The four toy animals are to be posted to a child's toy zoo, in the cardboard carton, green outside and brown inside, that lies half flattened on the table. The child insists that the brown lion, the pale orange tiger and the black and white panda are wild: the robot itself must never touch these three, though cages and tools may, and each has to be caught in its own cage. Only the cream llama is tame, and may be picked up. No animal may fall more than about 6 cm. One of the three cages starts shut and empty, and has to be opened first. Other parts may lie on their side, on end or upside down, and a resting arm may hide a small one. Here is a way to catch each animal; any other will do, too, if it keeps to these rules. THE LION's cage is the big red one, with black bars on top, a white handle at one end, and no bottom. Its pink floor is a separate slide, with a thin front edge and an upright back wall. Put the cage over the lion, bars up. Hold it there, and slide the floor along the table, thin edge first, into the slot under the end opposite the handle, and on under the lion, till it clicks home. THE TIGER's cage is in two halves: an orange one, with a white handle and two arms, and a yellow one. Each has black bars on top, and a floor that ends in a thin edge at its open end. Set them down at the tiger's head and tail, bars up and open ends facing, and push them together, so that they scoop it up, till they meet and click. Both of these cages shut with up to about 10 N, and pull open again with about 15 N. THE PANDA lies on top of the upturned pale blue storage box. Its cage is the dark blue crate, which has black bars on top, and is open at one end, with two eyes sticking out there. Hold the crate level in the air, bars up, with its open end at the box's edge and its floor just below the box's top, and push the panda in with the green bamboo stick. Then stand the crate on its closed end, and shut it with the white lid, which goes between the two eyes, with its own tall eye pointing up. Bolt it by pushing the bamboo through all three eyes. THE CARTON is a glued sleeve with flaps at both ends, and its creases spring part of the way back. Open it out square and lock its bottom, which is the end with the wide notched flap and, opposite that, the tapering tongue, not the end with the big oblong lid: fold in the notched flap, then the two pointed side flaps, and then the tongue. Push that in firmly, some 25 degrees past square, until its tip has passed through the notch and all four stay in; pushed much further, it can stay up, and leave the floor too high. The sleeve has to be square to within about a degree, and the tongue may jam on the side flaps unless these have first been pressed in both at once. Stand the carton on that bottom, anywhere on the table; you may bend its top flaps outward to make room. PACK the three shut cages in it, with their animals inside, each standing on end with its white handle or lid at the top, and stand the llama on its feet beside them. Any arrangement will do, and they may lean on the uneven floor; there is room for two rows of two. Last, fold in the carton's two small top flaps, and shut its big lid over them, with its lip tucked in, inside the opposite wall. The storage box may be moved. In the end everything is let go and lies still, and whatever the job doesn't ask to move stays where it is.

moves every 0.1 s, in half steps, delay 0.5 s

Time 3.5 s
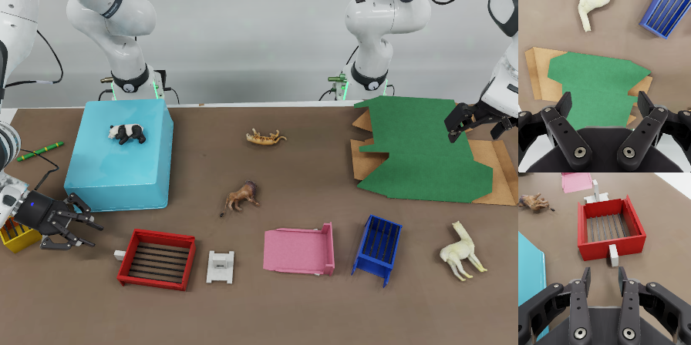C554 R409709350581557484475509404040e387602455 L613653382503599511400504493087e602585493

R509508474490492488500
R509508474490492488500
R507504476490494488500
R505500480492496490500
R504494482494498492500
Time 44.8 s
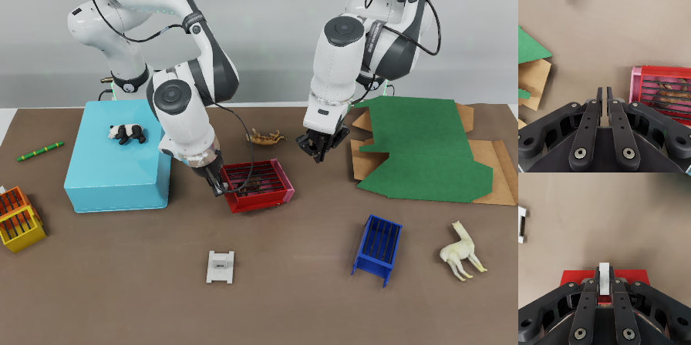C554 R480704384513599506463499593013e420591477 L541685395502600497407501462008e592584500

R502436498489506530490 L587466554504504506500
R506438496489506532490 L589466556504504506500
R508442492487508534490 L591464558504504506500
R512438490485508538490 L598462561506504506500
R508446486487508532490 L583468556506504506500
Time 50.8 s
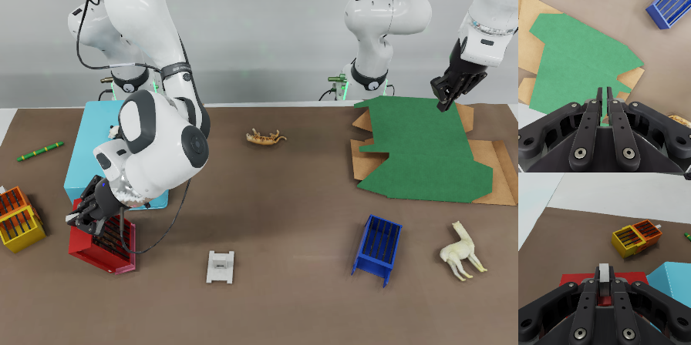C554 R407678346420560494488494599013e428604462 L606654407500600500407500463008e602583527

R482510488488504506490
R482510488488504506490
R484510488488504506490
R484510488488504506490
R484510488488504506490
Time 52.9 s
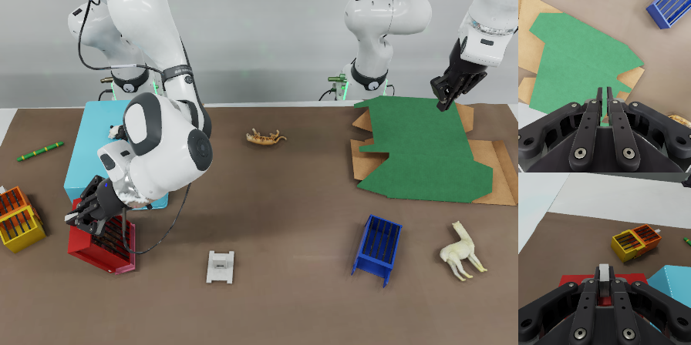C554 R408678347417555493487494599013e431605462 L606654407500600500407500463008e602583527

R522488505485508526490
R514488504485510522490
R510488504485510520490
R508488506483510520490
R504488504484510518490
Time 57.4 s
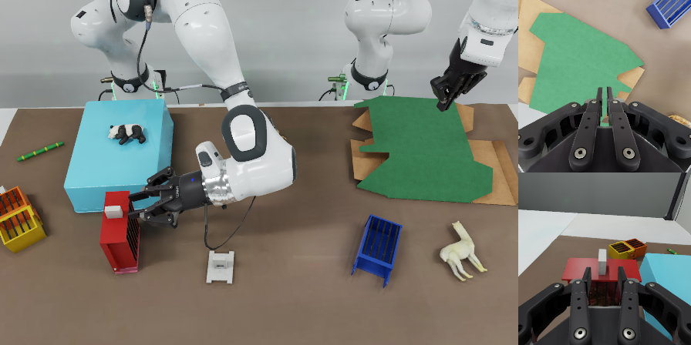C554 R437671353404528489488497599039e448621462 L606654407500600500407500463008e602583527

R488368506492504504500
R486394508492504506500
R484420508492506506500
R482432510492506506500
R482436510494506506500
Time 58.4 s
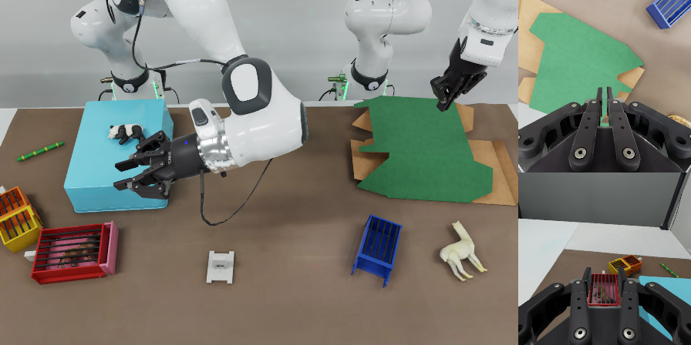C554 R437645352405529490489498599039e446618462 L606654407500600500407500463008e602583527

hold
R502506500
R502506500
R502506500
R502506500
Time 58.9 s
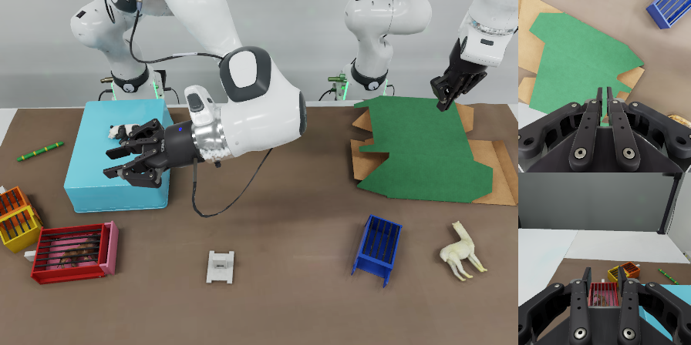C554 R436637352404528491491501600039e445617462 L606654407500600500407500463008e602583527

R502506500
R500506500
R500504500
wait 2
R492506498502500498500e498498498
R468520493506504492500e486492494
R428544488514508482500e468482487
R384574487523514469500e445468479
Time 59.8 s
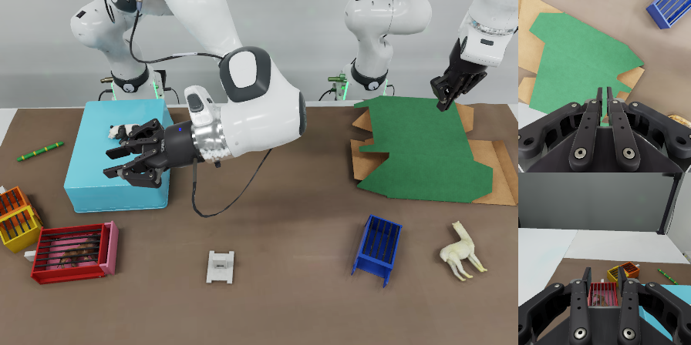C554 R436638352404527491491500600039e445617462 L606654407500600500407500463008e602583527

R342604490529520451500e419450476
R316624503532524433500e394434479
R305636525530528419500e374418489
R311640549524532407500e360408504
R328636574517536398500e349402524
R350628590505540392500e347400544
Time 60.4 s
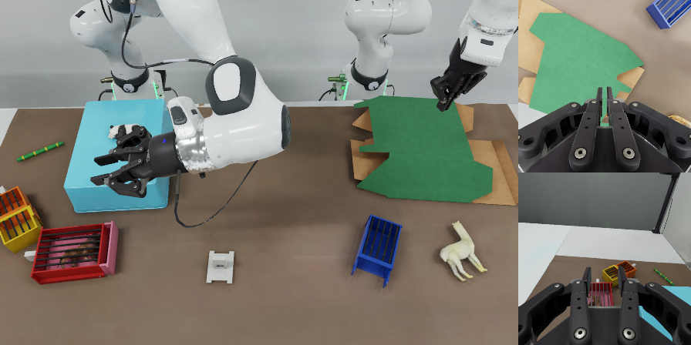C554 R423646351406534500497491600039e439615459 L606654407500600500407500463008e602583527

R375610601491544390500e348402566
R397590603479550389500e354404588
R417564600465556393500e363408609
R430536590455560401500e379416625
R434512580446566411500e398424637
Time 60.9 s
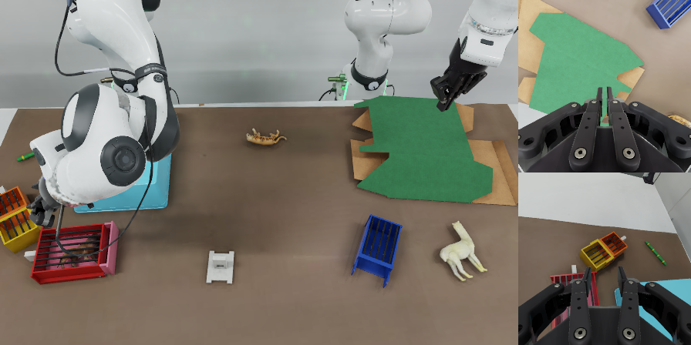C554 R383672356437572528510472595039e418605456 L606654407500600500407500463008e602583527

R436490572440570422500e420432646
R432474564438572434500e444442649
R428464558437574446500e466450647
R425458556441574458500e484460640
R425456554447570467500e501468628
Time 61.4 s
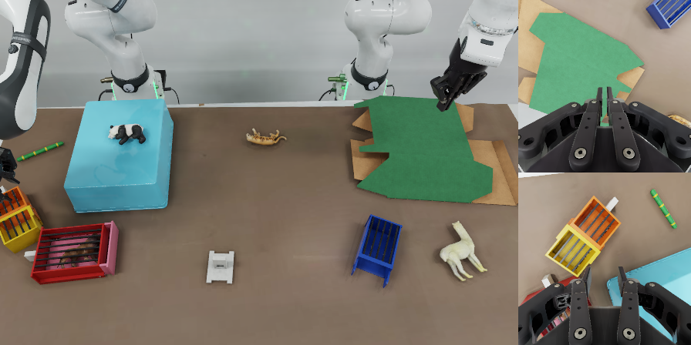C554 R360687373502597525527476593039e394593468 L606654407500600500407500463008e602583527

R429458552453564475500e513474612
R437460544458556481500e518482596
R447464535466548487500e520486577
R463468521474536491500e519490556
R480472505480524495500e515494538
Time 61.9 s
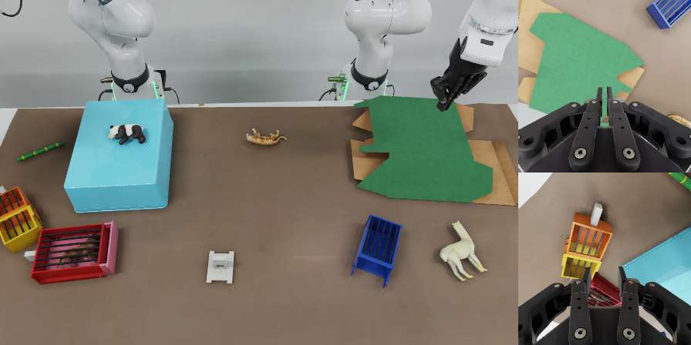C554 R341685386537591480563492578039e384584489 L606654407500600500407500463008e602583527

R490474494484516498500
R494474488486512498500
R492476488488510498500
R490474488488510498500
R490478494490508498500
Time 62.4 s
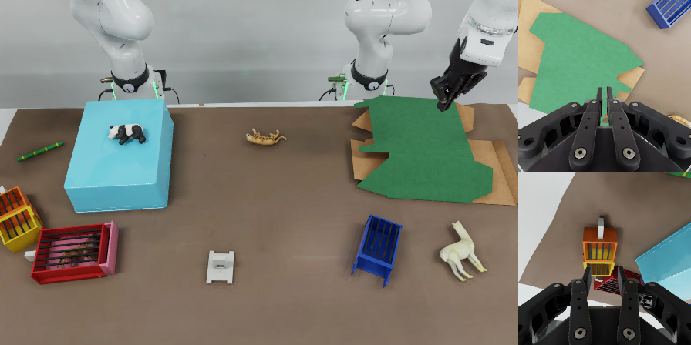C554 R333683394536585462577496564039e385582499 L606654407500600500407500463008e602583527

R494484498492504500500
R498490500
hold
hold
hold
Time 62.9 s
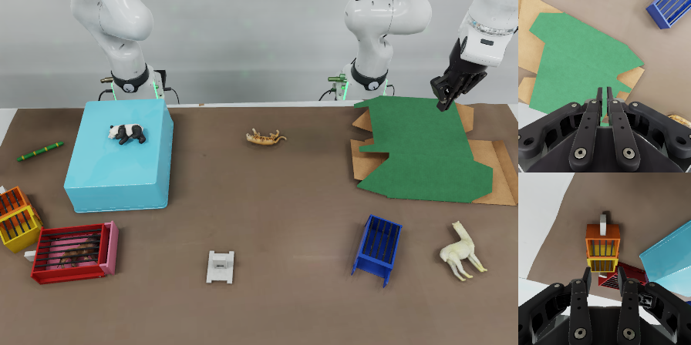C554 R333680392535583457579498561039e386582501 L606654407500600500407500463008e602583527

R500504498
hold
hold
hold
hold
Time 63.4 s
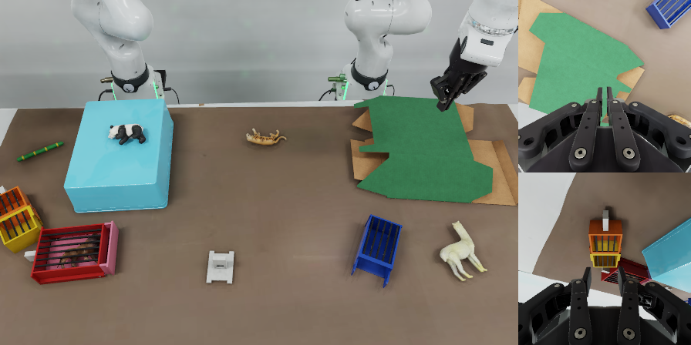C554 R333679392535582455580499560039e386582502 L606654407500600500407500463008e602583527

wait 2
R498532498
R498562498
R498580500
R498598498
R496600496
R498592494
R498566492
R498554492
R500544490
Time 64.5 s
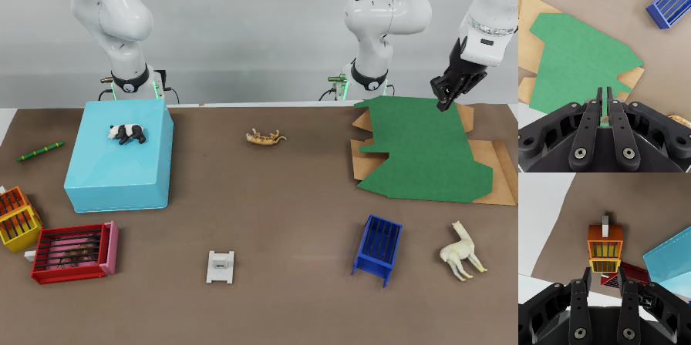C554 R333688393535582454580500560039e385582500 L606654407500600500407500463008e602583527

R500540490
R500538492
R500534492
R500530492
R500526492
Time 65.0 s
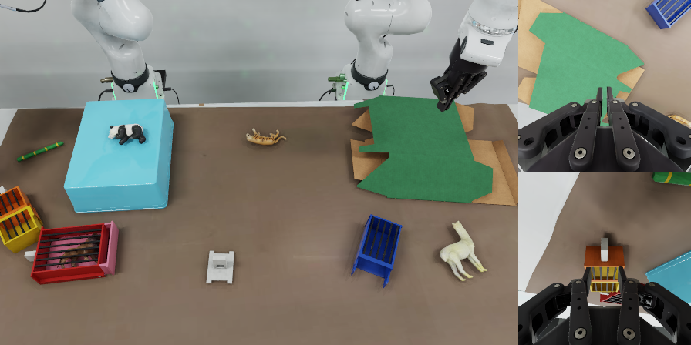C554 R332701393535582455580499560039e382584493 L606654407500600500407500463008e602583527

R500524492
R500524492
R502522492
R502518492
R502512492
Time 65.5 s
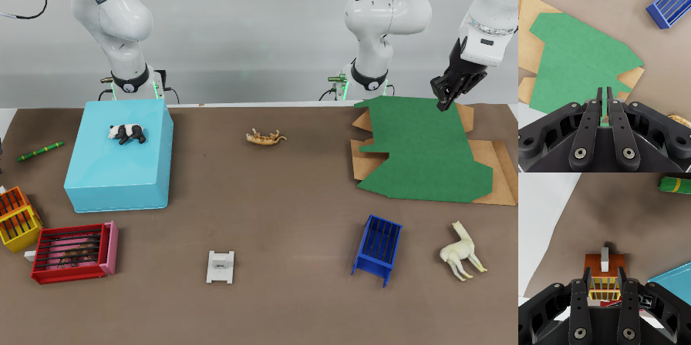C554 R332706393535582455580499560039e380585489 L606654407500600500407500463008e602583527

R500508492
R500506492
R500504492
R500504492
R500504492
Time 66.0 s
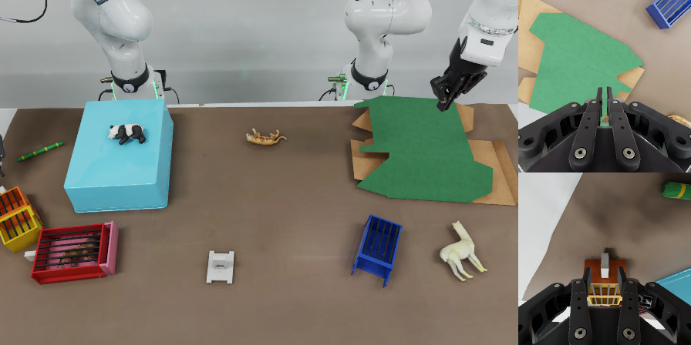C554 R332709393535582455580499560039e380585487 L606654407500600500407500463008e602583527

R498504494
R498502494
R496500496
R494498496
R494498496
R496498498
hold
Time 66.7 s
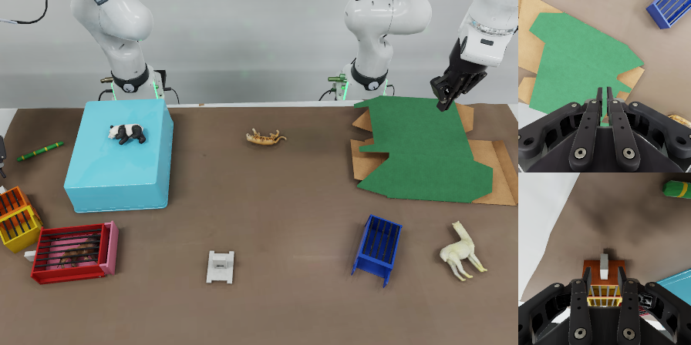C554 R333710393535582455580499561039e380586487 L606654407500600500407500463008e602583527

hold
hold
hold
hold
hold
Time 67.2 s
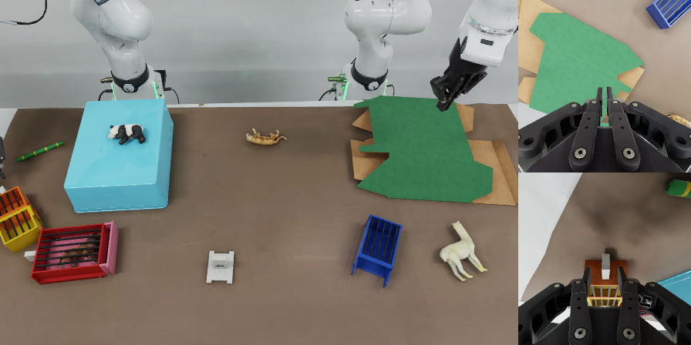C554 R333710392535582455580499560039e379586486 L606654407500600500407500463008e602583527

R508514492
R512524486
R514534482
R510530484
R506528484
R504522486
R504520486
R504518486
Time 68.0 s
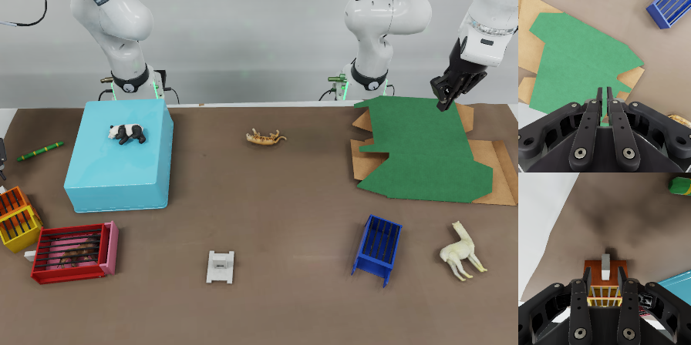C554 R334712391536582455580499561039e379586485 L606654407500600500407500463008e602583527

R504518486
R504518486
R504518488
R502512490
R500508494
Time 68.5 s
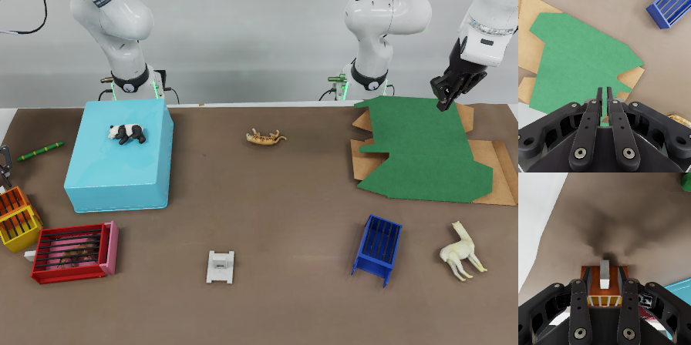C554 R336716389536582455579498561039e378588481 L606654407500600500407500463008e602583527

R498504494
R498502496
R498500496
hold
hold
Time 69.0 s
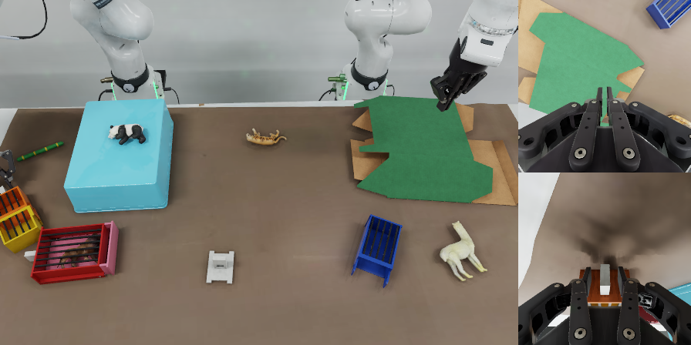C554 R337719388536582456579498561039e378589479 L606654407500600500407500463008e602583527

hold
hold
hold
hold
hold
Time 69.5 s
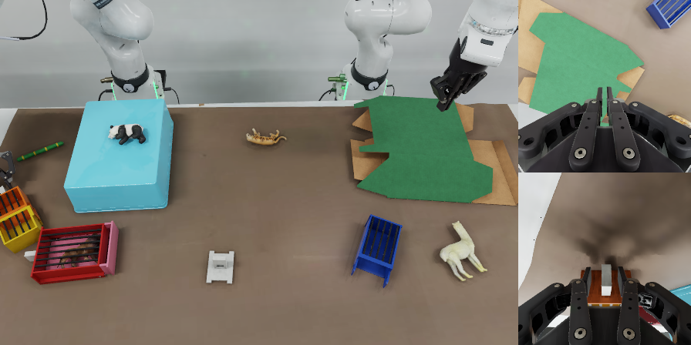C554 R336719387535582455579499561039e378589479 L606654407500600500407500463008e602583527

hold
hold
hold
R504500500500500498462
R502500500500500498462
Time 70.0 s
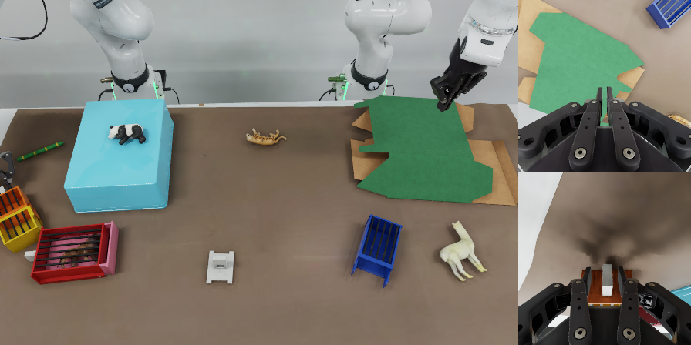C554 R336719387535582455580499560039e378589479 L606654407500600500407500463008e602583527

R502500502500500498462
R502500502500500498477
R502500502500500498488
R502500502500500498488
R502500502500500498488
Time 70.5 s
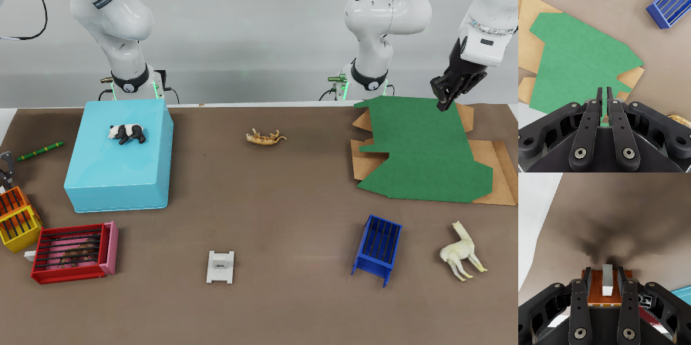C554 R336719387535582455580499561024e378589479 L606654407500600500407500463008e602583527

hold
hold
hold
hold
R504470500
R506440500
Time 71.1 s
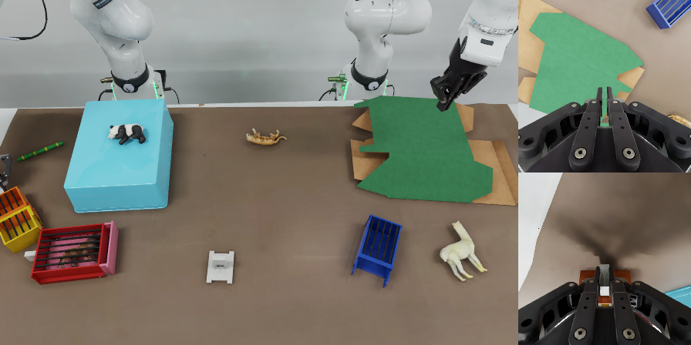C554 R336719387535582455580499560013e378589479 L606654407500600500407500463008e602583527

R506410500500498500490
R506412502
R516400508500494502490
R526396517500490502490
R535392523502488502490
R531412523500490504490
R537412525500490504490
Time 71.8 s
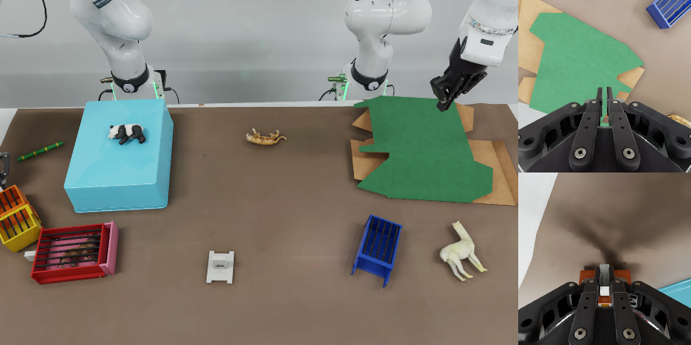C554 R337713386536582455580498560013e379587482 L606654407500600500407500463008e602583527

R545414531502488504490
R555410533502486504490
R571414540502486504490
R583422544500486504490
R589432550500486504490
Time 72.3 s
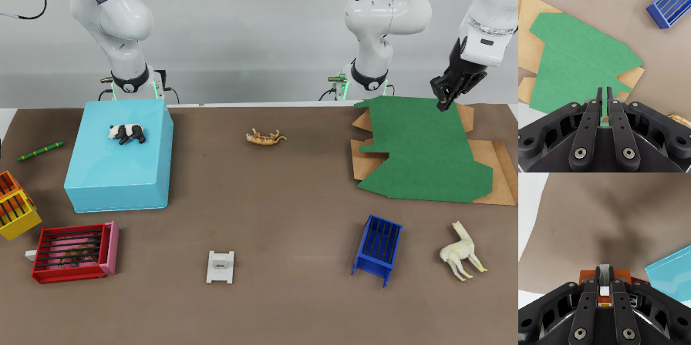C554 R341697387539581457576498565013e383584492 L606654407500600500407500463008e602583527

R595444554500486504490
R597452559502486506490
R598458561502486506490
R575468550502490506490
R573468550500492506490
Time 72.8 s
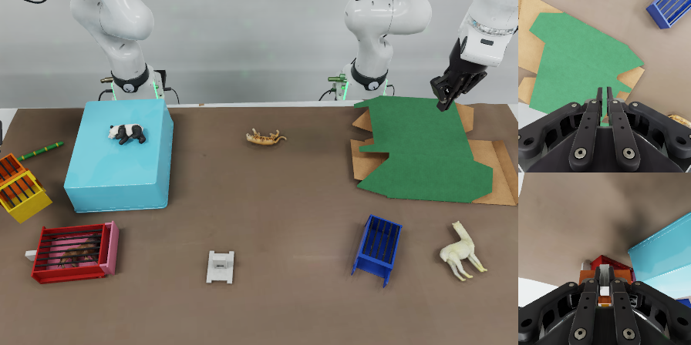C554 R351686390544581460570497571013e388582501 L606654407500600500407500463008e602583527

R575466552500490506490
R585464554500488506490
R569468548500492506490
R573470546500492508490
R579472544500490508490
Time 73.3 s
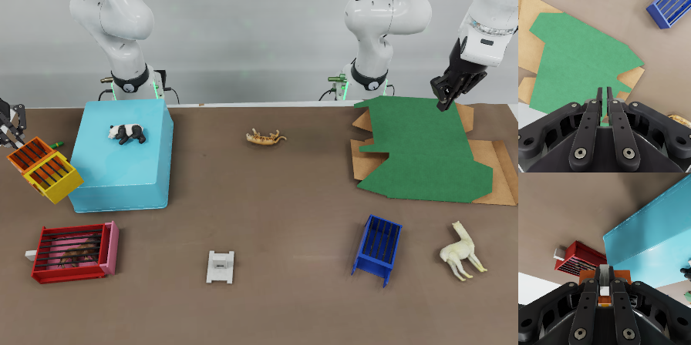C554 R367680396547581465564497577013e394581514 L606654407500600500407500463008e602583527

R591472544500488506490
R599476537500488506490 L476516501504492502540
R601482531498488506490 L454532503508484504540
R601486523498488506490 L432546502512476508540
R574490518496492506490 L438540498510480508540
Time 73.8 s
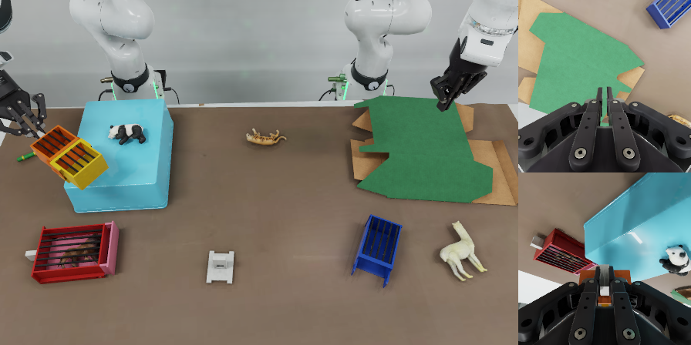C554 R379676400549581467559496581013e398582522 L606654407500600500407500463008e602583527

R574490510496494504490 L430544492512476512540
R576490504494494502490 L424548486514474514540
R590492500494494502490 L414556486516470516527
R572492500492496502490 L428548482514476512514
R574492500492496504490 L426550482514474512500
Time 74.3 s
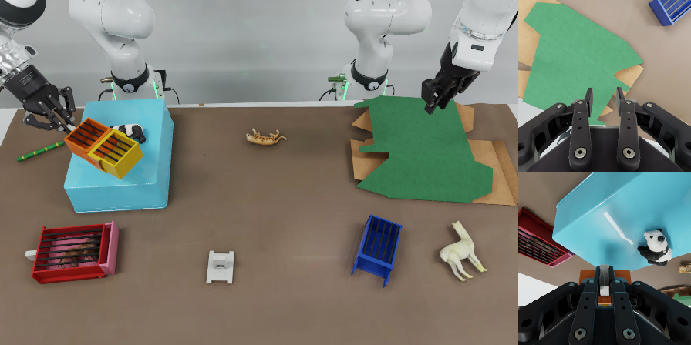C554 R397675404551582474551496586013e400583528 L601658409500600503410501457048e601583526

R578490500492496502490 L420550484514472514500
R588490500494494502490 L410554486516470516500
R570490500494496502490 L426544486514476514500
R572498502494496502490 L424548486514474514500
R574504500494496502490 L418550486516472514500
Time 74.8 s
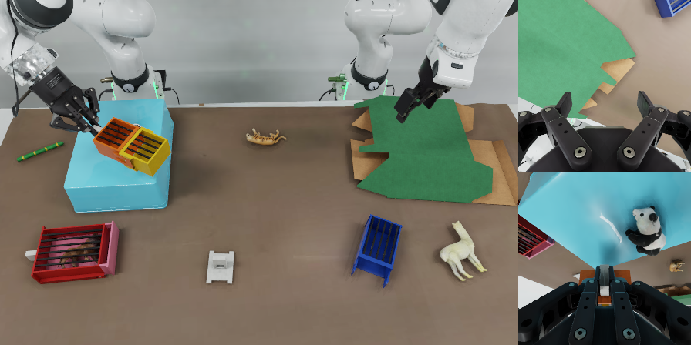C554 R411675403553582478544495589013e401584529 L591665410495599509416501445087e600582523

R584510500494494502490 L408556488518468514500
R588524504494492502490 L402560489518466514500
R588536506496490502490 L402564487520466515500
R584546508496490502490 L402564487520466517500
R558536503496494502490 L424548488516474514500
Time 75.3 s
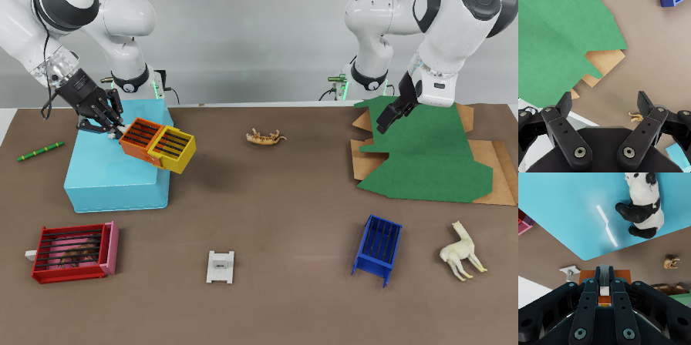C554 R425675404554582481539496592013e401584529 L580673410488598514425500434087e599582517

R556538503494492502490 L426546488516474512500
R560538504494492502490 L420546488516472512500
R570544506492490502490 L410552490516468514500
R556536505492492502490 L422544490514474512500
R558538507494490502490 L422548490516474512500
